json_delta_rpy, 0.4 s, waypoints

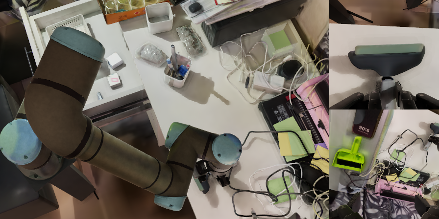R 378 -368 433, 47 1 -88, 0 100 1, 88. L 395 -92 22, 1 0 -100, 30 95 0, 25. Camera 115 -175 1371, 21 24 -95, 76 -65 0

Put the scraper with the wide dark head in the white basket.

{"left": {"position": {"x": -0.7, "y": 0.4, "z": 12.2}, "rotation": {"roll": 0.1, "pitch": 0.0, "yaw": 0.0}, "grip": 0.00}}
